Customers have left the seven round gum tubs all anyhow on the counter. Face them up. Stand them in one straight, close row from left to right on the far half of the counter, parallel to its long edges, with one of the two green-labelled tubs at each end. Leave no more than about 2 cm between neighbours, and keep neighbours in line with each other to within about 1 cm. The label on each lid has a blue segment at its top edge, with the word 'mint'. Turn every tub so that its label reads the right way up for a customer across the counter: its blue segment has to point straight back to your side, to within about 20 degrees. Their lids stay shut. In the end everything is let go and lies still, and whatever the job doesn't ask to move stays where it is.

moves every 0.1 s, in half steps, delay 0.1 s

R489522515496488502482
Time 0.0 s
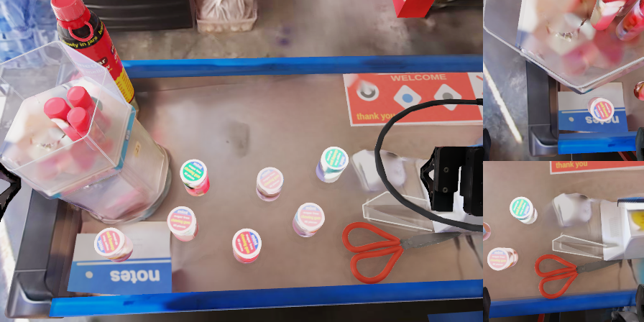C566 R569602291502588548600499499098 L423602287500589546600500501098

R478542528490474503482
R458574554486448503491
R440596573486426503500
R425610583488408503500
R419616583492400503500
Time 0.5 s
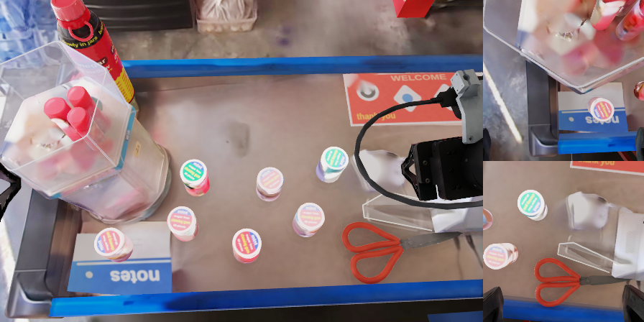C566 R566613298494591541599500516080 L423602287500589546600500501098

R417616583498396504500
R419616579502394504500
R426604573506404503500
R433592566510414503500
R449568542510436505500
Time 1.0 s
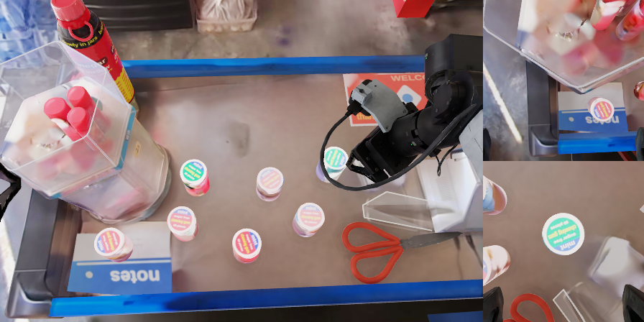C566 R552641317471593523568503573080 L423602287500589546600500501098

R462548523508454505500
R479520516510474505500
R487512511506486503500
R490510505502492504500
R490508503500494504500
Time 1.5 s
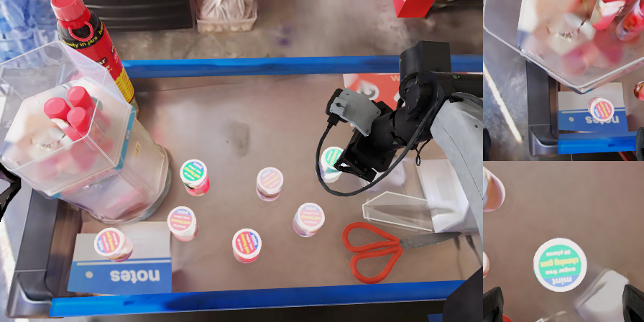C566 R548649321467592520551499586080 L423602287500589546600500501098

R490508501
R490510501
R490508501
R490508501
R490508501
R490508501
R490508501
R490508501
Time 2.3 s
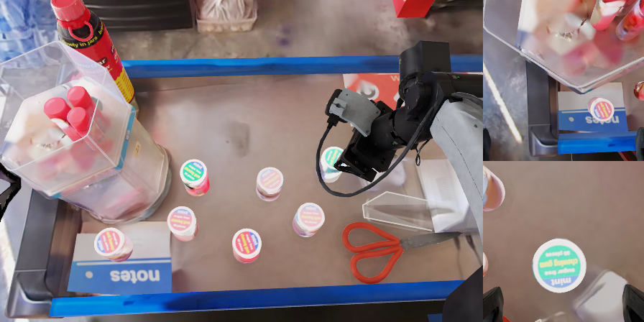C566 R548649321467592520550499587080 L423602287500589546600500501098

R492506501
R494502499
R494500499
R494500501
R496500500
R496500500
R496500500
R496500500
R496500500
R496500500
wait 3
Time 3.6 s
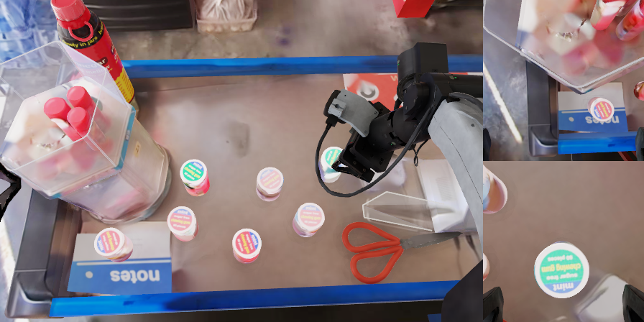C566 R547650321465592520549500587080 L423602287500589546600500501098

hold
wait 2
R492518503
R487538507
R484568501
R490590497494504499500
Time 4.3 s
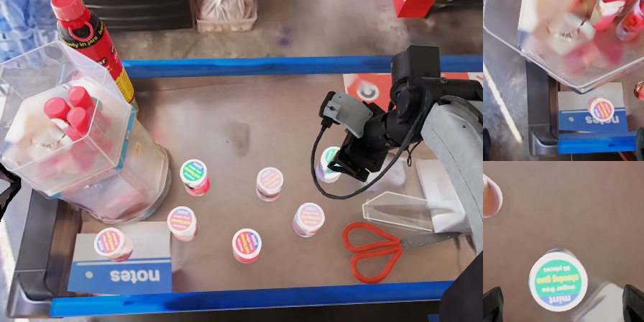C566 R546654323465591521547498588080 L423602287500589546600500501098

R495586492492504499500
R501574492492506499500
R504546496496506498500
R506528495
R506512497498504498495
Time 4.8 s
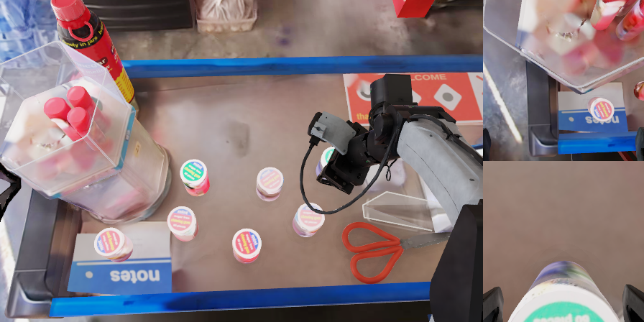C566 R544669323464591519547500588080 L423602287500589546600500501098

R506506497498504498495
R506504499498504498490
R506504499498504498490
R506504499498504498490
R504502500498504498490
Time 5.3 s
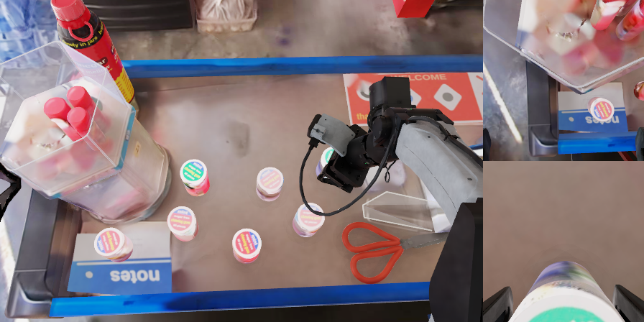C566 R544670322464591519547500588066 L423602287500589546600500501098

R505472508506504497490
R504442518512504497490
R494414519512510497490
R486384521512516497490
R447352535516538499490
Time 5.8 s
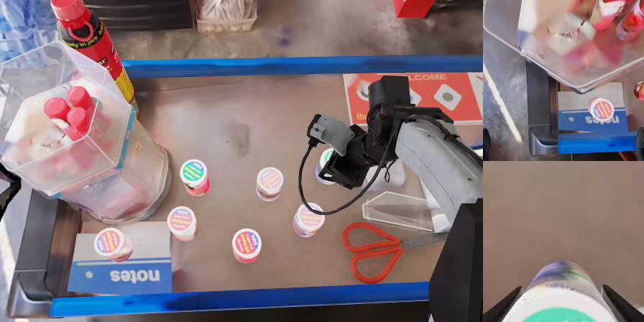C566 R544670322465592518548501588050 L423602287500589546600500501098

R416336547518560498495
R380368549510582499495
R368408548500600500495
R365450546498614502505
R368482552500622502500
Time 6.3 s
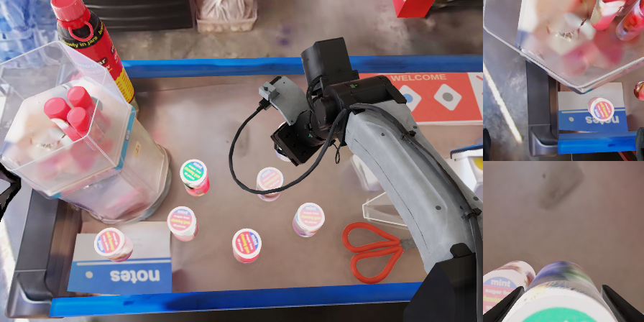C566 R518649328474592530573499568050 L423602287500589546600500501098

R382516552502622502500
R395526557508620501500
R429528556512604501500
R452528554516586501500
R487526541516562499500
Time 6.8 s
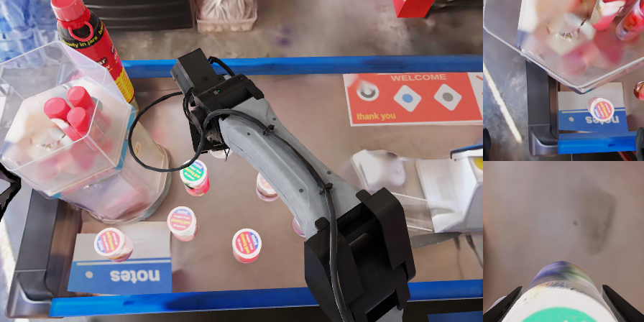C566 R489659334495594535599499516050 L423602287500589546600500501098

R507526532514542497500
R514508525512526499500
R516498521510516499500
R517494515508510497500
R517492513506508495500
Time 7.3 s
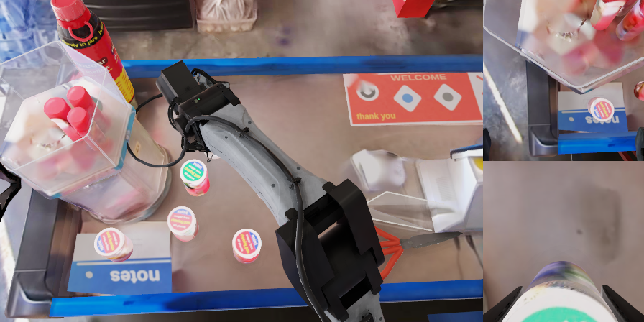C566 R487666336501593537600500497050 L423602287500589546600500501098

R517490513506508495500
R517488515508508495500
R517488515508508495500
R517488513508508495500
R517488513506508495500
R517488513506506495500
R515488513508506495500
R517488513506506495500
R517488513506506495500
R517488513506506495500
R515486513506506495500
R517488513506506495500
R513488513506506495500
R513488511506506495500
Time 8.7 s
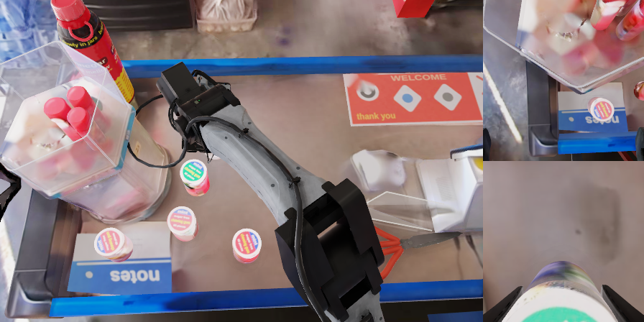C566 R488666336502593537600500496050 L423602287500589546600500501098

R513488511506506495500
R513488511506506497500
R513488511506506497500
R511488511506504497500
R511488511506504497500
R511488509506504497500
R511488509506504497500
R513488511506504497500
R511488511506504497500
R520494518506506495500
R526500526507508493500
R526504528507506493500
R526508528507506493500
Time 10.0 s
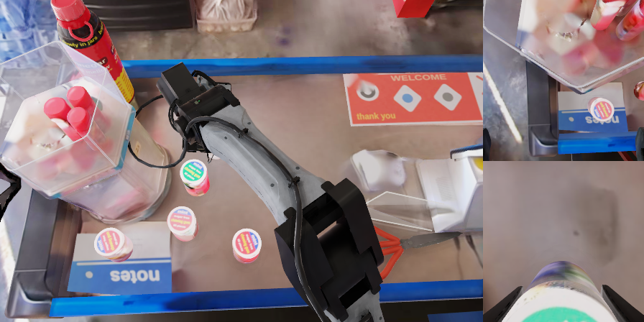C566 R488667337503593538600499495050 L423602287500589546600500501098

R524508524506504495500
R524510520503504494500
R523510516501504494500
R521508514501504494500
R521500514504504496526
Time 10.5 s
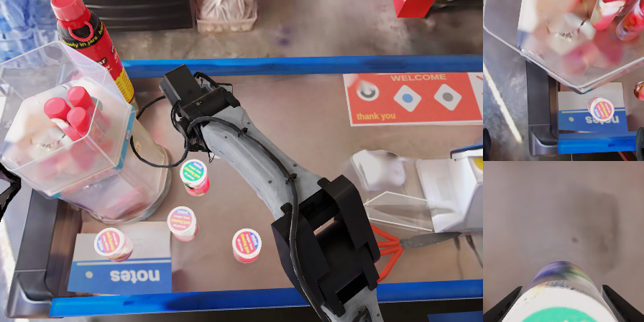C566 R489670338504592538600498494050 L423602287500589546600500501098

R521498514504504496526
R521498514504504496514
R521498514503504494500
R520470518508504497500
R518440525512504499500
R507404511516504501500
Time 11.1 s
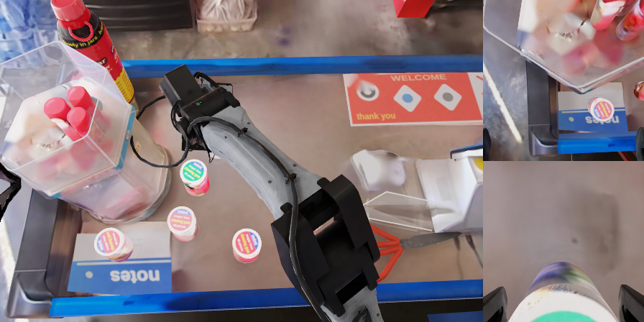C566 R489670338504592538600498494075 L423602287500589546600500501098

R496368500520504502500
R493346464528500502505
R486326433536498503505
R485330391536490503500
R487352373532488501500
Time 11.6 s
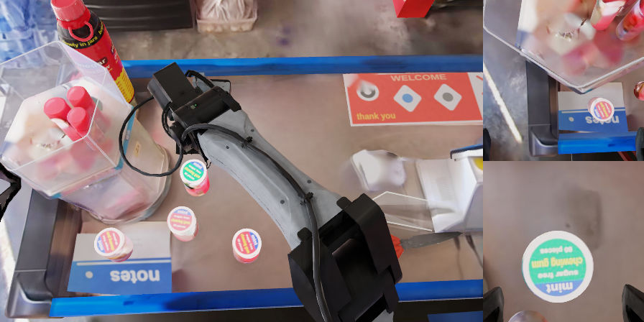C566 R488654330505590544600496497080 L423602287500589546600500501098

R480386365530484501500
R468408366530482503500
R437432373533478505500
R414448385535476509500
R393490403535474505500
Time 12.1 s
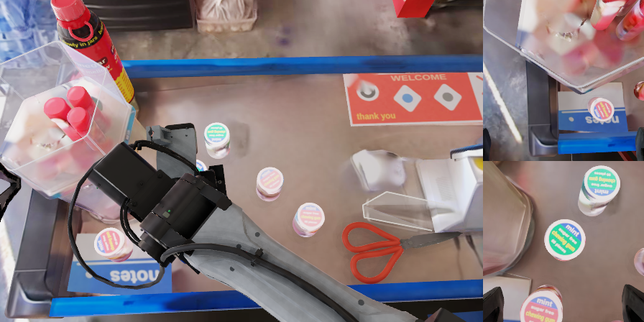C566 R476638300492581558599498516080 L423602287500589546600500501098

R386526415530474497500
R394536433526476498500
R403548446524476496500
R437542465520482496500
R458534478516486495500
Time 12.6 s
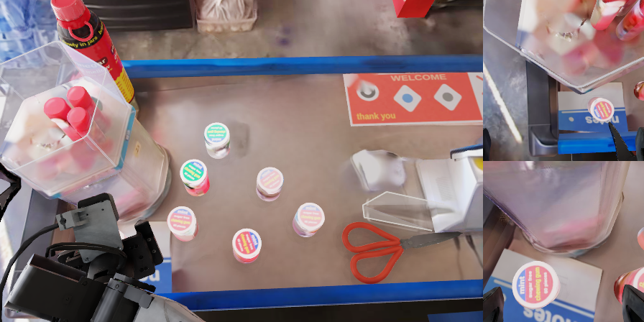C566 R449644281472570566592500538080 L423602287500589546600500501098

R483528493510494495500
R496526502504498496500
R504516504
R504508504
R505502506
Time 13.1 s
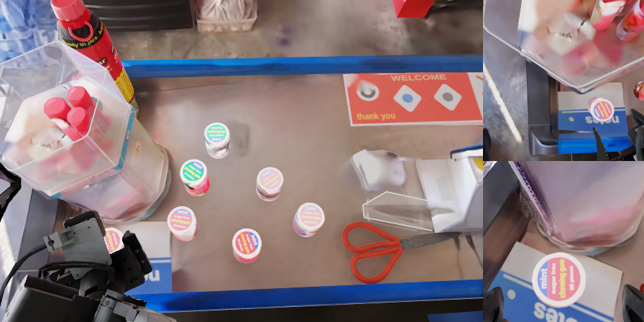C566 R444650279469568566590499543080 L423602287500589546600500501098

R505502506
R504502504
R504500504
R505500506
R505500506
R505500506
R504500504
R504500504
R505500506
R504500504
R504500504
R504500504
R505500506
R505502506
R504500504
R504500504
R504500504
R504500504
R503498506
R503498506
R503498506
R503496506
R492508519504504502500
R479518534504504502500
R481554538
R485574539504506498500
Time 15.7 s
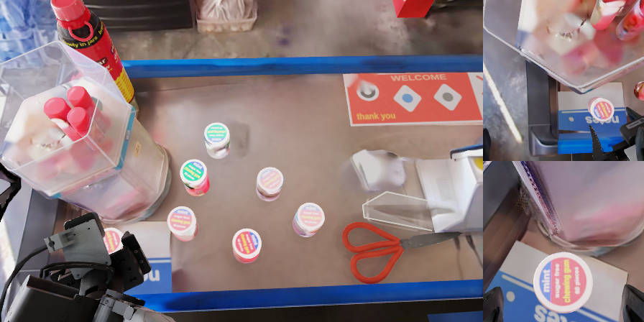C566 R443653279469568566590498543080 L423602287500589546600500501098

R495568533504506498500
R506568522502504496500
R511548515
R513528515
R509512515502504498495
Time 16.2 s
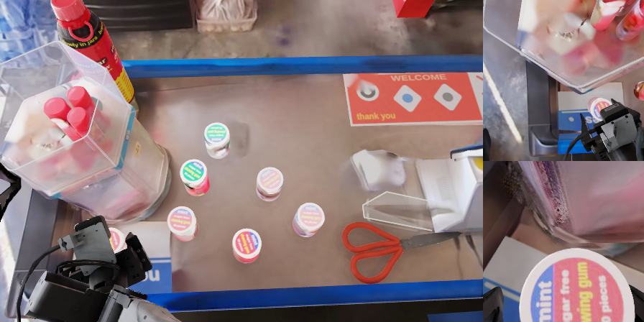C566 R440668282470568567590498543080 L423602287500589546600500501098

R509504515502504500495
R509502515502504500490
R509500515502504500490
R509500515502504498490
R509498515502504498490
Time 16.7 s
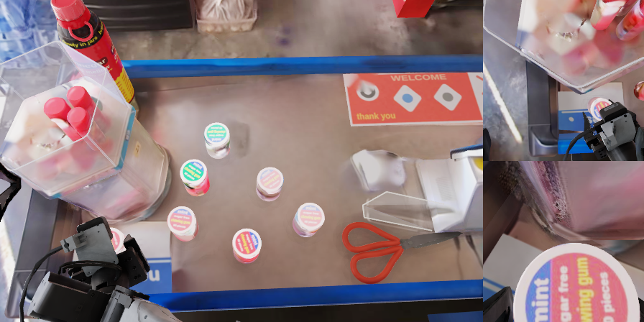C566 R440669282470568567590498543065 L423602287500589546600500501098

R504464520504504504490
R496428526507504509490
R510412519505500508490
R519394512503494508490
R544356516503480510490
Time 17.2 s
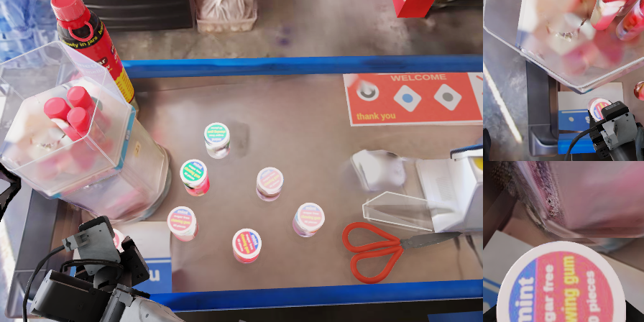C566 R442668282471569566590495544051 L423602287500589546600500501098

R570334518503468510495
R600342542500458504495
R611362557498450500495
R613390577498442498505
R604406583500436498500
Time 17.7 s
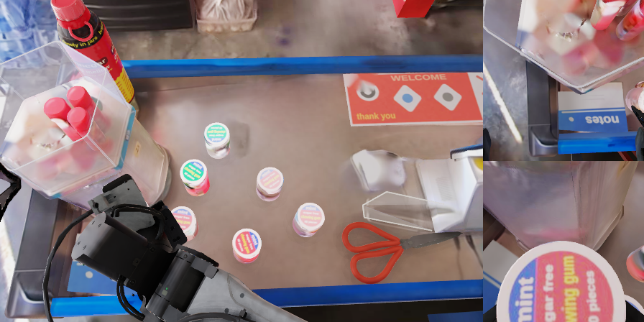C566 R460643291459570558581498558050 L423602287500589546600500501098

R594446586498430498500
R586470587496424498500
R580468589501420508500
R580476593503418512500
R586494589507418515500
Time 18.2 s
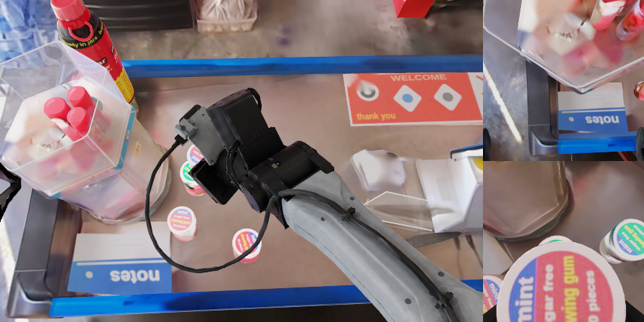C566 R488643313450579535559501581050 L423602287500589546600500501098

R584502591516418521500
R560516591523418528500
R536526593529420532500
R505532578531430533500
R487530561531444531500
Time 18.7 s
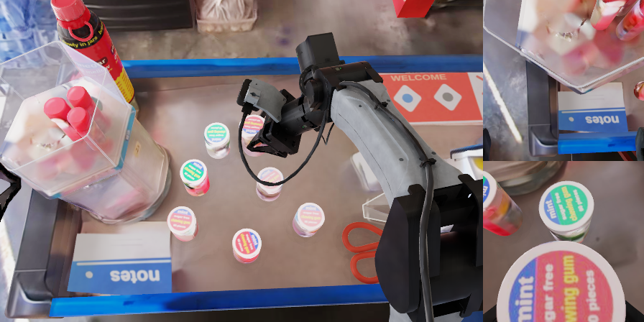C566 R506656332436576508521508597050 L423602287500589546600500501098

R479514540526460528500
R482502528522474522500
R487494511514486517500
R488494501505492512500
R490488501501496510500
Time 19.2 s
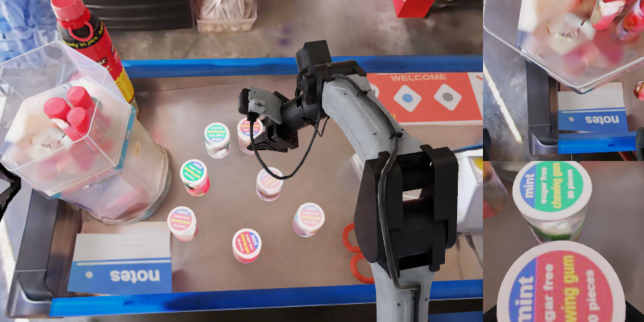C566 R504666337429571499500501600050 L423602287500589546600500501098

R492488499499498510500
R492486501501498510500
R492484501501498510500
R492484501501500510500
R494484501501500510500
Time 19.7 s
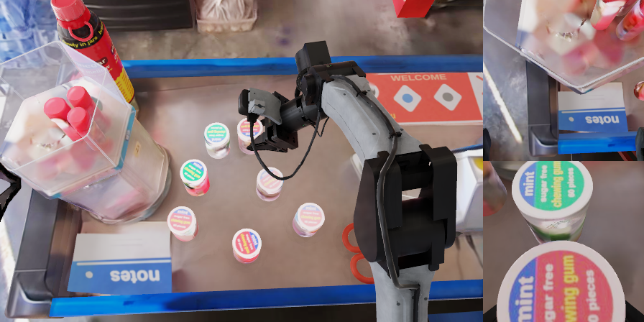C566 R504666337429570499499500600050 L423602287500589546600500501098

R494484499499500510500
R494482499499500510500
R494480499499498510500
R494482499499498510500
R492482501499500510500
R492480501499500510500
R494482499499500508500
R494482501499500508500
R494482501499500508500
R494482501499500508500
R494482501499500508500
R494482501499500508500
R494482503501500508500
R494484503501500508500
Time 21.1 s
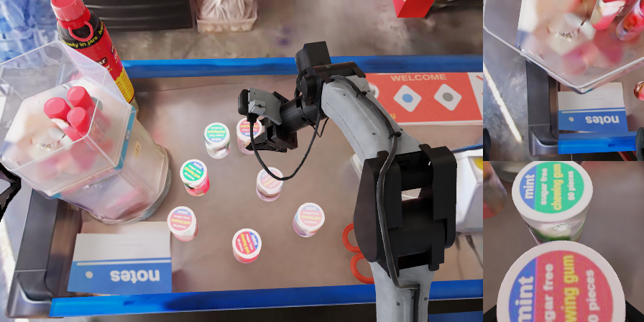C566 R504666337428570499499500600050 L423602287500589546600500501098

R496486502
R498488502
R500490504
R500490504
R500490504
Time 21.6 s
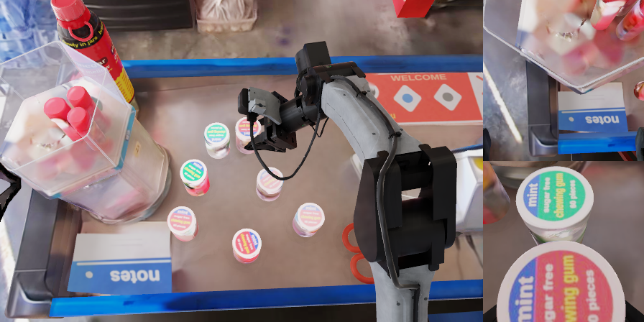C566 R503665336426568499498500600050 L423602287500589546600500501098

R492502501498500500500
R484514495494500501500
R486522497
R488526497494502501500
R488518497
R490514495
R491512491494500501526
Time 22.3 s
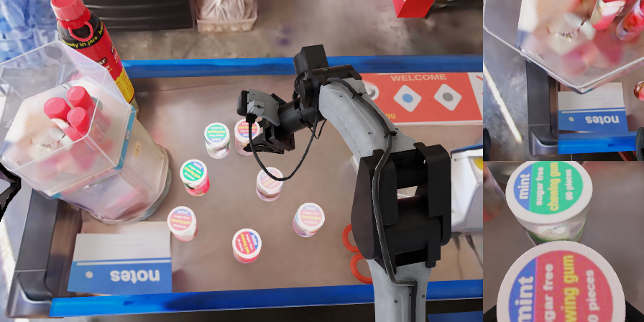C566 R503668337426568498499502600050 L423602287500589546600500501098

R491512491494498501526
R491512491496498498514
R493512493
R492478499502500500500
R490448503506500501500
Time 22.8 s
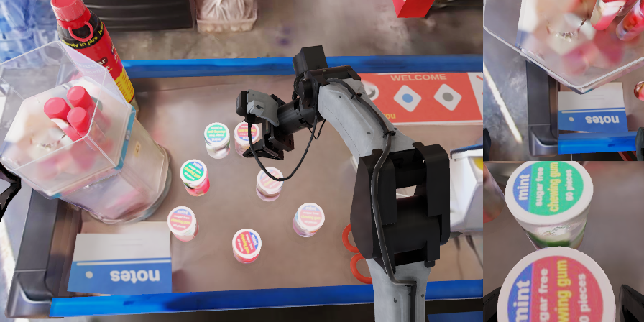C566 R502668337426567498499502600075 L423602287500589546600500501098

R486418503510500503500
R482388502514500505500
R471352490519506508505
R458326482525512510505
R443346441514522505500
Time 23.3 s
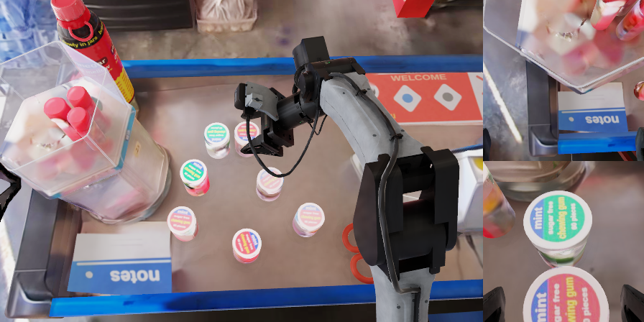C566 R501658336425566501501500600079 L423602287500589546600500501098

R432390406500532496500
R430452388487538491500
R435492393483544491500
R461520425483540493500
R484534451485536493500
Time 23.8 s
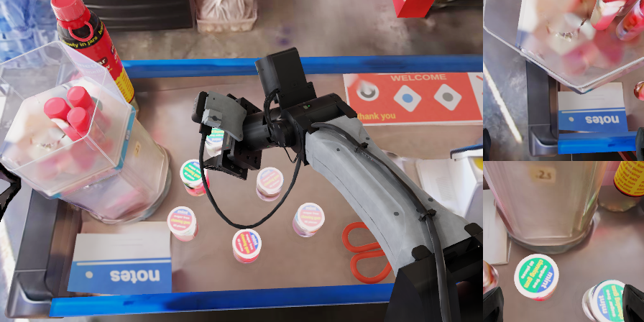C566 R484641318424564515514493599080 L423602287500589546600500501098

R500542482489526493500
R508542495491518493500
R504522502495512494500
R504514500498508496500
R504512498500506496500
